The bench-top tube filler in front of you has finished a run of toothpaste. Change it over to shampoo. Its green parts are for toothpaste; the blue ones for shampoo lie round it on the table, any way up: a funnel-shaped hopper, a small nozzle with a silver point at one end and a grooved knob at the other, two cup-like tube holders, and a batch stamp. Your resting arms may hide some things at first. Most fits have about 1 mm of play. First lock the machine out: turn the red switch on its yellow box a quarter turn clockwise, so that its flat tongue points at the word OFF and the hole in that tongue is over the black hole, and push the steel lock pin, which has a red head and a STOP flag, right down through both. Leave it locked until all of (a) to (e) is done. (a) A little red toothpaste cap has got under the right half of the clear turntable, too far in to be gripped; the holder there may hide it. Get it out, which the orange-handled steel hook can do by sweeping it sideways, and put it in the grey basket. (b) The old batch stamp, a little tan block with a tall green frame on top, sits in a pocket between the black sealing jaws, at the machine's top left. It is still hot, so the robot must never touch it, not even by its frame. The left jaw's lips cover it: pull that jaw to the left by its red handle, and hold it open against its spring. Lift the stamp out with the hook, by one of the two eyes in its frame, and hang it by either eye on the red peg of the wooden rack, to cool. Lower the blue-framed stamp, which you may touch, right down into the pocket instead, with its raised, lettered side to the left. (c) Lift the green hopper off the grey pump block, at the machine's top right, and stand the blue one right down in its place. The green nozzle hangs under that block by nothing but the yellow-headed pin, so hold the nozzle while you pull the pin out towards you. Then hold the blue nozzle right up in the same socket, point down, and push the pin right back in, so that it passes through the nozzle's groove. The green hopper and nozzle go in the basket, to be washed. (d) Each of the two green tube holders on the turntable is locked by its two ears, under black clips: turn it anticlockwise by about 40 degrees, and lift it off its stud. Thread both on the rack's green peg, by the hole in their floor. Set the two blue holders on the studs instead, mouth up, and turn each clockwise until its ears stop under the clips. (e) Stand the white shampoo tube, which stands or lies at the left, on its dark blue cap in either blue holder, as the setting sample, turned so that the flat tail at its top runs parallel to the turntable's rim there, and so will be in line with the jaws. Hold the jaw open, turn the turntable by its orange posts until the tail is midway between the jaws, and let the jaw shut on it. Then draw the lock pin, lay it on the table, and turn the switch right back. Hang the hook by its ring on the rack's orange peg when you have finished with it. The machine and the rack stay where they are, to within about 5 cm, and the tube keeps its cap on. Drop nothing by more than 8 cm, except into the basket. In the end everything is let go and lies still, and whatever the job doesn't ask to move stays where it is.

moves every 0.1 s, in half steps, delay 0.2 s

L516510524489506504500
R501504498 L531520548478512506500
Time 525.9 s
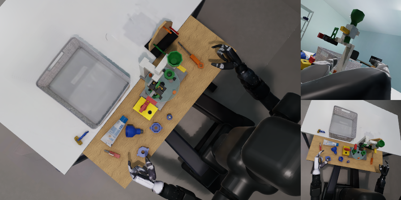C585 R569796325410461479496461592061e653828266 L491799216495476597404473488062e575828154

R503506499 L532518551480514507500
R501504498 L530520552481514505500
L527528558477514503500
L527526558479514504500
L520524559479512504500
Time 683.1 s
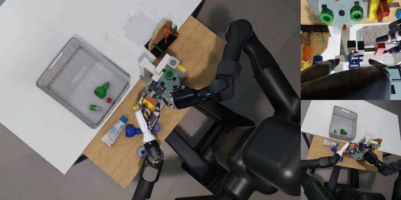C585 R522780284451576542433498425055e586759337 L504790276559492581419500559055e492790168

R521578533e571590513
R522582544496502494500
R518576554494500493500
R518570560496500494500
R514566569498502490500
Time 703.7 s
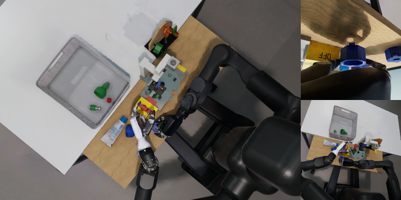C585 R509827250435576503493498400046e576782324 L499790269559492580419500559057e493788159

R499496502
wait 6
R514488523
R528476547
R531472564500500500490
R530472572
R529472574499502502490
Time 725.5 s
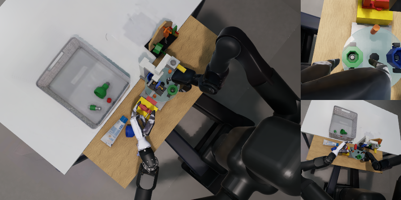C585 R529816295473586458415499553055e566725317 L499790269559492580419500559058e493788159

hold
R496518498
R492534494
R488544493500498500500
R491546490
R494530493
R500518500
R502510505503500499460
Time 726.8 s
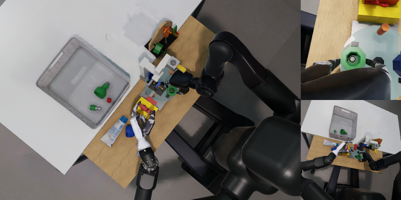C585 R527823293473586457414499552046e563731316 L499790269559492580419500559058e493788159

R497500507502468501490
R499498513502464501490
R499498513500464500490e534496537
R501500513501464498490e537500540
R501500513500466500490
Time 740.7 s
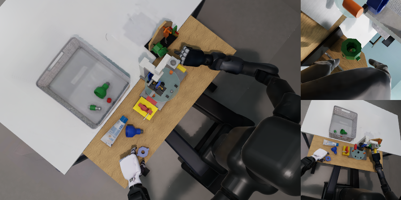C585 R527814332416545530446429456055e634819311 L490827218531593519451499587058e511782126

L508500508e503518508
L504498506e505516504
L502498505
hold
hold
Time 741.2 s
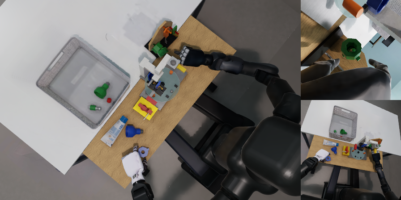C585 R527814332416545530446429456055e634819311 L492827220529594516451500587058e511785128

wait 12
L500518500
L499536497501496498500
L504546500
L510550502
L509532504e517534507
L506512502e513522506
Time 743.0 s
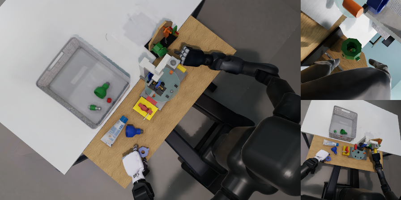C585 R527814332416545530446429456055e634819311 L492834220528594517450500587058e513788128

hold
L500500500500500500460
L500502500500500500460
L500502500500500500460
L500500500500502500460
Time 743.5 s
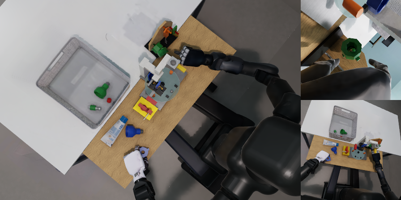C585 R527814332416545530446429456055e634819311 L493836220529594517450500587045e514792129

L500500500500500500460
L497482501
L496464500
L496456500
L494454499
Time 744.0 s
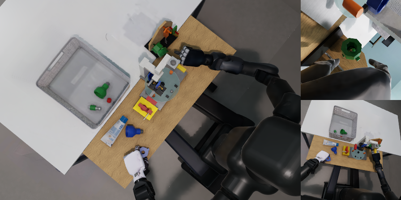C585 R527814332416545530446429456055e634819311 L493834220531594516450501587045e514791129

L496472500e500498500
L496488500e504506502
L499496502
hold
hold
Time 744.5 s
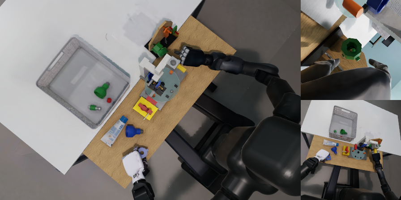C585 R527814332416545530446429456055e635819311 L492828220529594517450500586045e513789128

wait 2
R510496472494488499500 L509498510507508509490
R520492443486478496500 L517496521514514517490
R525492443486478496500 L521498522514512513490
R526496444485480494500 L523500523514512513490
R529496438480478491500 L522498525518516519490e525530502
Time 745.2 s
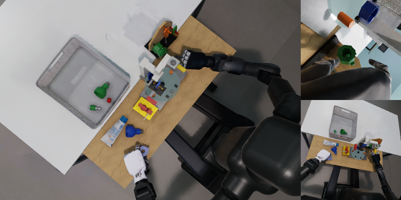C585 R530812324414547517450426455055e638818311 L494827223522595521456490589045e515792128

R523496451483482493500 L522498520514514513490e521526502
R520496454482482490500 L519498521514512513490
R519494445475480487500 L517494527520514519490
R516490442473476486500 L523496532524518521490
R511492448473476486500e506470537 L528498532522518520490
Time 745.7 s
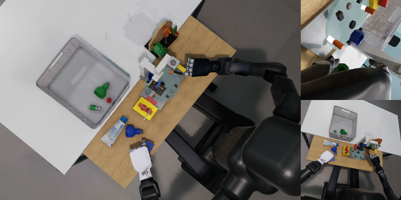C585 R535810310417555492452421461056e643816313 L498825229509594533472470591045e519797129

R505498459473478486500e496466544 L529498534520518519490
R497498471475478487500 L526494535522518520490
R491498476476476490500 L525494537523520523490
R487502475476474490500 L525494537523520523490e488508519
R481504474475474492500e458466547 L525494537522518520490e479500519
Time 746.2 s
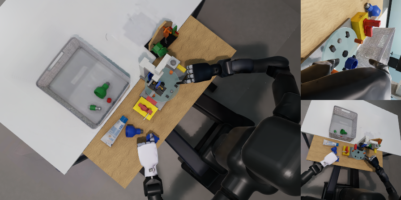C585 R536810298428557459451418472056e642811319 L504823237495586550497449586045e521803132

R476502474476472494500e448462550 L524494536519520521490
R474504474482472492500 L521492537520520524490
R471500470479474493500 L523490538523520523490
R476498448478480490500e449488517 L522492536521516518490e474500530
R481496433480488487500e458490510 L519494532517514516490e467492527
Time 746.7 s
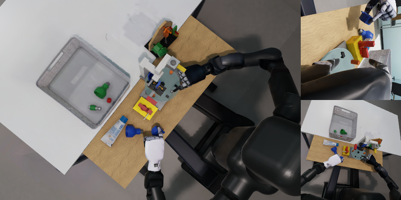C585 R532812290446549432450416479056e632807325 L510821246488573567523436573045e519805138

R489494430484490487500 L517496527513514516490
R493492456490494493500 L515492530515516520490
R497496481 L519490537521518522490
Re488478519 L524488541523518523490
Re487472525 L524490541523518523490e474506550
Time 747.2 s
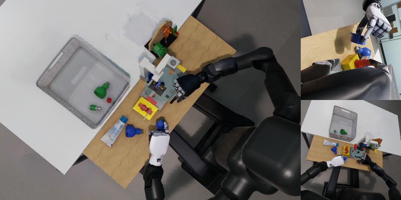C585 R530812278455544422445418485056e625806326 L514820253486559579544432559045e515807145

R498498506 L525488543523520523490e471502553
R497494507 L525490543521520527490
L522488540521518522490
Re489476519 L518488534519516517490
Re487474520 L514492528515512515490
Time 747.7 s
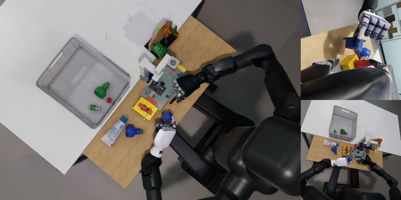C585 R530811278455544422445418485056e624804329 L521818262489541591566435537045e511810156

R498498504 L507494518508506508490
R497496503 L509494515507506505490
L510496513508506508490
Re490480513 L511496516508508508490
Re489478515 L509494515508508508490
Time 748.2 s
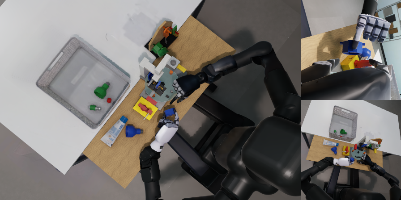C585 R530811278455544422445418485056e623801331 L523817267492532594574439527045e510811163

L509494515509506510490
L510494513509506508490
L507496509505504504490e487492514
L502498505e488490508
hold
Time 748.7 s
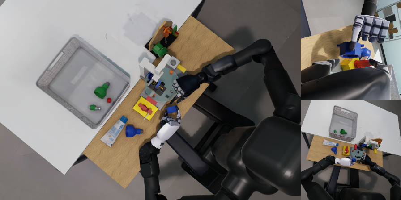C585 R530811278455544422445418486056e622799332 L525816270495526596579442520045e509811167

hold
hold
hold
hold
hold
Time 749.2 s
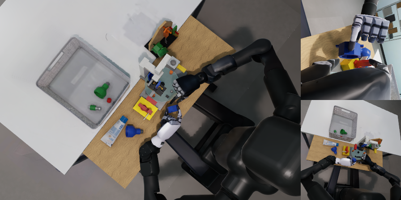C585 R530812278455544422445418486056e621799332 L526815270496526596579442519045e508811168

R497508492498500504500
R496514485497500507500
R495520481497498507500
R499516482
R498514484e485498500
R496510485e481492505
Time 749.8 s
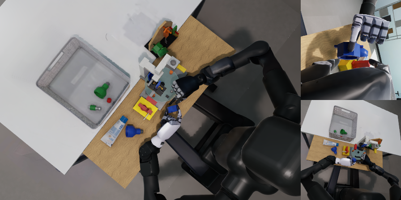C585 R528813276453541422449415487056e620801331 L526815270496526596579442519045e508810168

R495512482
R493508482
R493508480
R497506481
R501504483
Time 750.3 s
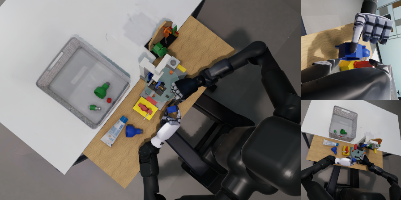C585 R527815275452541423448415488056e617801330 L525816269495527596580443520045e507810168

R500502489500498500460
R501502492502498501460
R501498494500498500460e494494504
R500498496500500500460
R502498496500498500460
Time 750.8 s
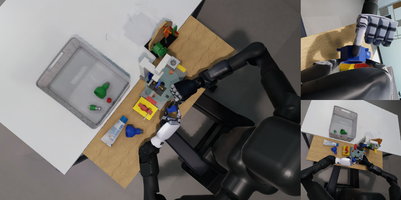C585 R527816274452541422448415487045e617802330 L525816270495526596579443520045e507810168

R502498496
R502500496
R502500496
R502500496
R502500496
R502498496
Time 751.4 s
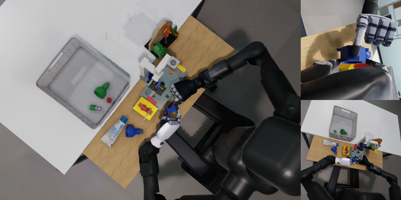C585 R527816274452541422448415487045e616801330 L525816270495526596579443520045e507810168

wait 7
L500500500500500500521
L500500500500500500521
L500500500500500500516
R495502511
R494504513503506499490
R495504511
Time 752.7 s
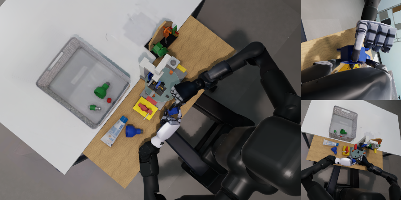C585 R528815271455540420449415487045e616801330 L525816270495526596579442520055e507810168

R498504510
R499502506 L497492471
L498484440
L496492453
L489504469488486497489
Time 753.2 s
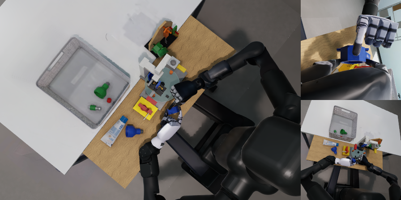C585 R527815272453540421449415487045e616801330 L526814265496526596579442519056e508809165

L484506478479476493489
R507496525514494508490e494466524 L485508474475474493500
R514492548528488516490e494444539 L484512476472472494500
R513490560537488520490 L487510479475472493500
R510488559537490520490 L492508483475474493500
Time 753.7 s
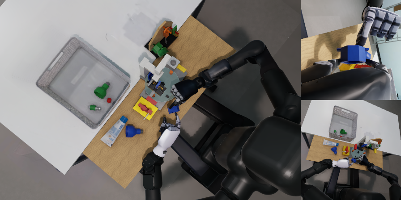C585 R529816275454544423453414478045e616797333 L522816261479543588571445544050e509806154

R508492547536490518490 L493508486475474493500
R505494539534490517490e484444526 L492504488475474493500
R500494530534490517490e479446524 L487502486475474493500
R494494528538490518490 L483500484476474494500
R493488521536492522490 L475502478475474492500
